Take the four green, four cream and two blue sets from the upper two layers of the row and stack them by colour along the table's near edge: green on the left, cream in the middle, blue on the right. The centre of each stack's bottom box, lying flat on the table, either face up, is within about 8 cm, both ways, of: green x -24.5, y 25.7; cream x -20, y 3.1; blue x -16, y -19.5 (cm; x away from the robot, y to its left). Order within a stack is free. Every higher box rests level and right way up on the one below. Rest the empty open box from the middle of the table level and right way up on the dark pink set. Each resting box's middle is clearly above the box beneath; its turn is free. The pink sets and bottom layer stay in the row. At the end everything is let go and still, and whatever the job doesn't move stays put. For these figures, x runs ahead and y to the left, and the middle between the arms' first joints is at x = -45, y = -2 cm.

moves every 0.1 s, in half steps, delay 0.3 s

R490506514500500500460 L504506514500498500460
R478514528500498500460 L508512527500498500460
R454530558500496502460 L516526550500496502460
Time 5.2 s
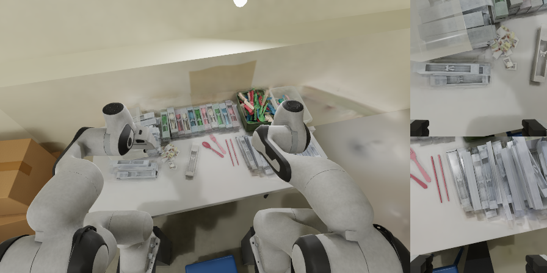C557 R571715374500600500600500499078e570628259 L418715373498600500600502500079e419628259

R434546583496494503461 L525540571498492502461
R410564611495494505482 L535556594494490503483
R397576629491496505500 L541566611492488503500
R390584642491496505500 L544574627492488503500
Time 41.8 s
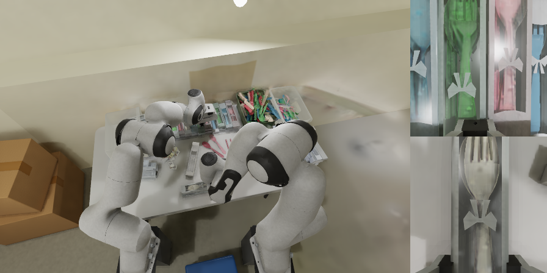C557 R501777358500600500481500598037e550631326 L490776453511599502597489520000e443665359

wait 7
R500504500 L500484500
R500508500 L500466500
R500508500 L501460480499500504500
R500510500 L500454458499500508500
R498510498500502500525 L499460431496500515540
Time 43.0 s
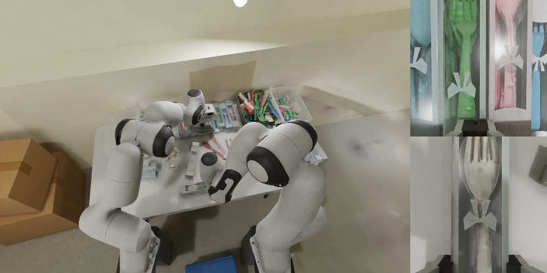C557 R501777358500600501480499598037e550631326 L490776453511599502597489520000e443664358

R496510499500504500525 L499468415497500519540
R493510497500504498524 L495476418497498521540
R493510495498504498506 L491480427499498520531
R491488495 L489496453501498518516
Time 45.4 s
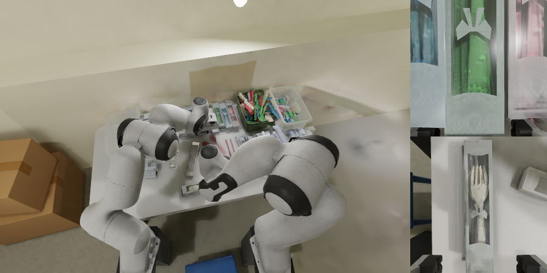C557 R501761358500600501481499598062e556624306 L489781441500600500598500520060e447661355

L499496496
L499496496
L498496498
L498496498
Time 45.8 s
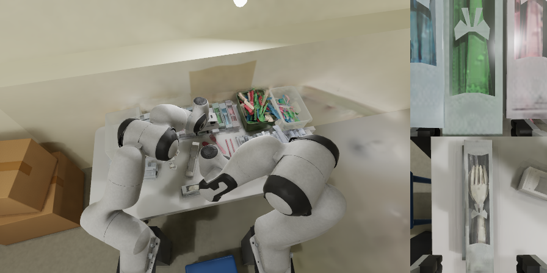C557 R501761358500600501481499598062e556624306 L490781441500600500598500520060e447661355

L498496498
L499496496
L499496496
L499496496
L499496496
L499496496
L499496496
L499498496
L499498496
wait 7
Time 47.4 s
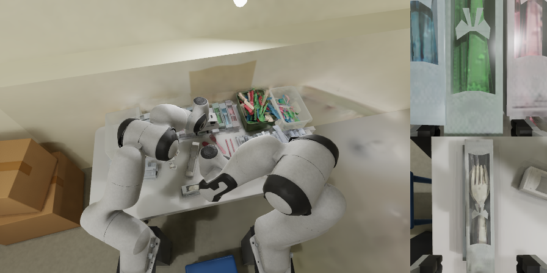C557 R501762358501600501481499598062e556624306 L490781441500600500598500520060e447661355

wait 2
R509496517500504500461 L500500502500500500460
R519490531498508500461 L500500502500500500460
R542480564498518500479 L500500502500500500460
R561470592498526498500 L500500502500500500463
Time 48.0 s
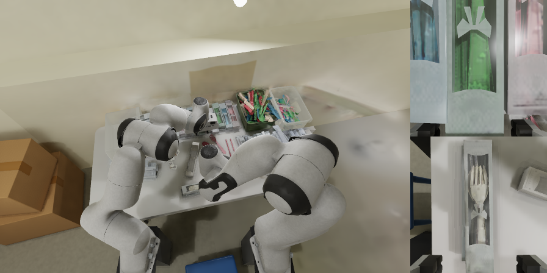C557 R501762358500600501481499598054e556624306 L489780441500600500598500520053e447661355

R581460619498534498507 L500500502500500500463
R592454634498538498500 L500500502500500500463
R594450639496540499500 L502482500
R592448640496542499500 L501462496
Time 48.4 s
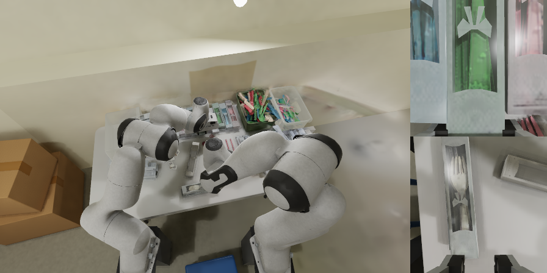C557 R506760367499600500491500600025e557624308 L489780441500600500598500520037e447661354

R585452641496542499500 L502420490
R579456644496544499500 L503386483
R571462647494548499500 L489376445500488500490
R568466653494552499500 L476382409500476500490
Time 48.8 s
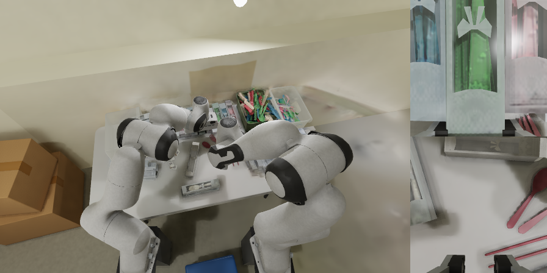C557 R521752389499600499512501599024e561624311 L490778441500600500598500520037e447659353

R559472661493558497500 L457420363498462500490
R552476666493562497500 L442456333498452498490
R533484673493568497500 L431480318498444498490
R518490679493574495500 L429492317500440498490
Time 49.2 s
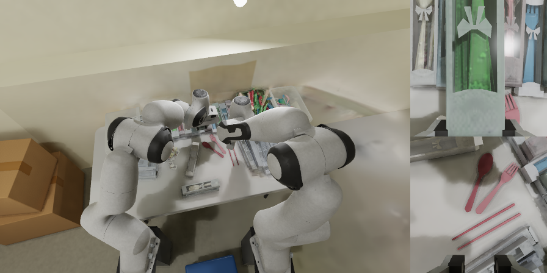C557 R535745414496600498539504592024e565627322 L489760434499600501596501529037e443646343

R480506671493580495500 L427494319501434496490
R448520662493584497500 L428490325503430495490
R413536647493584497500 L432488336503424495490
R394544636493586497500 L434486348503418495490
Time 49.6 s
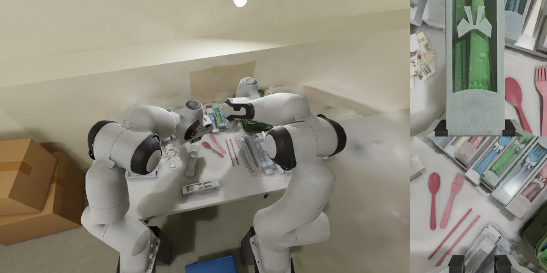C557 R540743438492600496570508571024e566636338 L479759408497600498583503556037e438633328

R404568610495570497500 L439488368505416495490
R425588589497556496500 L442490386505416495490
R459594559498534498500 L446492401505416495490
R482588539500522498500 L448494413506416497490
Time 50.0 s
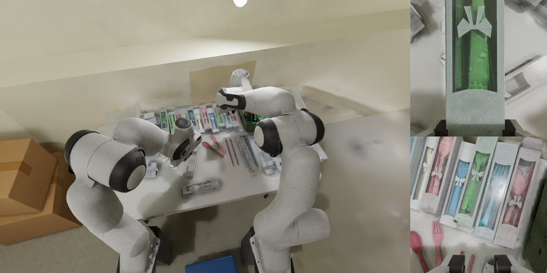C557 R529750456490599497591511541024e563648352 L470759386497600498558503582037e432626316

R494560529502514498500 L454494426506420497490
R497534521504510497500 L457494434506426497490
R493502517506508499500 L464510449506440497490
R490482516506506499500 L470524460506450497490
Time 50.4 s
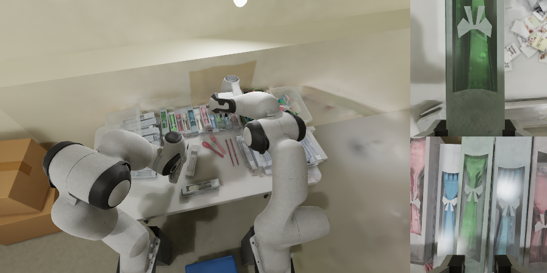C557 R523768462490599495596511526024e558662362 L462760370498600497517503599037e426623305

R490470514506506499500 L481544479506468497490
R490468514504506497500 L489558494504480497490
R490470512504506497500 L497574507502490498490
R489472510504506497500 L502588514500494500490
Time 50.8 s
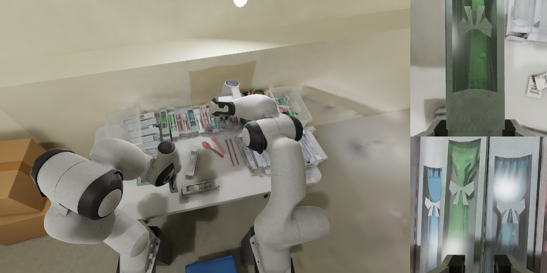C557 R523774463489599496596511525024e558667364 L456763360499600498486502599037e423622300

R493476505 L506598515
R496482501 L507602517
R502488498 L509592521
R505492495 L512580522
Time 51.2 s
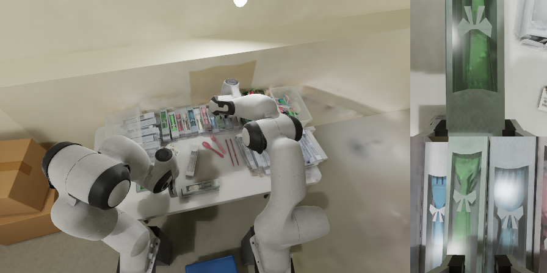C557 R522772465489599498597511523024e557666364 L454771358500600501480499598037e428624309

R507498495 L512558524
R507500495 L512538524
R505502493 L512524522
R503502495 L512514522
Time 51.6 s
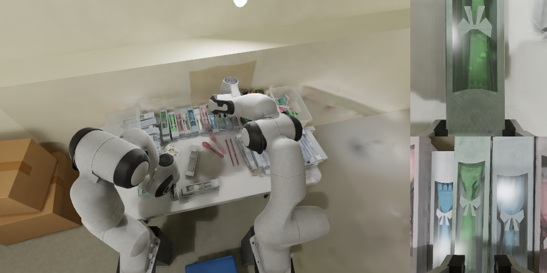C557 R521770466489599498597511522024e557666364 L454780357499600499480500598037e434628320

R501500496 L509512521
R501500496 L509512519
R501500496 L508514515
L506514511
